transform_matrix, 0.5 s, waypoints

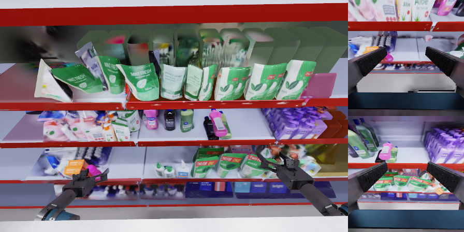R 472 -439 169, 89 0 -46, 1 -100 0, 93. L 456 386 68, 76 0 -65, 0 -100 0, 92. Base. Camera 49 -1 848, 71 0 -71, -1 -100 -1
right matrix: 0.464 0.005 0.886 0.472 0.006 -1.000 0.003 -0.439 0.886 0.003 -0.464 0.169; gripper: 0.093
left matrix: 0.651 0.000 0.759 0.456 0.001 -1.000 -0.001 0.386 0.759 0.002 -0.651 0.068; gripper: 0.092
base: 0.000 0.000 0.000

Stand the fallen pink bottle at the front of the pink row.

right matrix: 0.463 0.005 0.886 0.472 0.005 -1.000 0.003 -0.439 0.886 0.003 -0.464 0.169
left matrix: 0.652 0.001 0.759 0.456 0.003 -1.000 -0.001 0.386 0.759 0.003 -0.652 0.068
base: 0.014 0.020 -0.001
